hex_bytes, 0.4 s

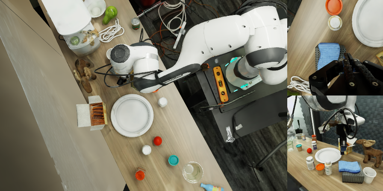R -79 1188 263, 2 100 -2, -49 -1 -87, 0. Camera 1321, 0 99 14, 100 0 0

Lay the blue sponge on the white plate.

7176B678B8217C99C65FB
